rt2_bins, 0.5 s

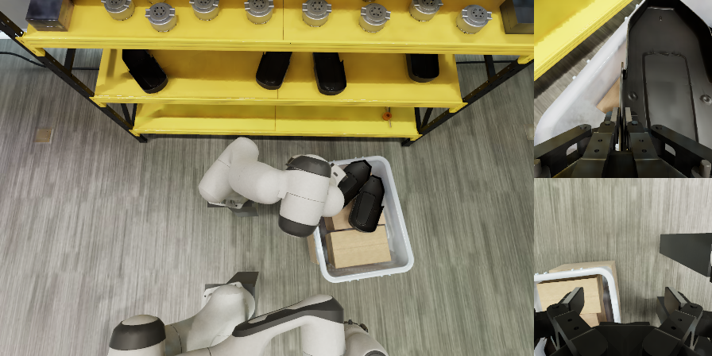R 338 -252 711, 0 -2 -100, -100 0 0, 85. L 442 297 372, 36 32 -88, 67 -74 1, 5. Camera 125 4 1648, 0 23 -97, 100 -2 0

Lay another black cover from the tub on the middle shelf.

0 128 128 128 128 128 128 0 144 200 182 117 108 161 255
